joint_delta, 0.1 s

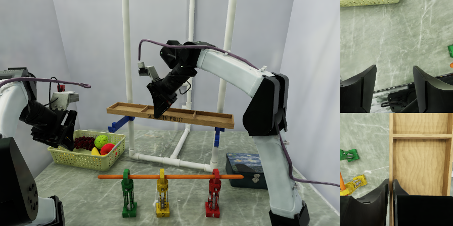R joints 45 113 132 -70 -21 -24, 288 54 293, 17 66 -73, 97 -23 2, 4. L joints 27 48 64 -73 26 34, 173 332 230, 65 -16 -74, -24 -97 0, 52. Camera -321 -11 520, 94 3 -35, 3 -100 0

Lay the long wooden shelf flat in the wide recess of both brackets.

R499512508498498499496 L500500500500500500501
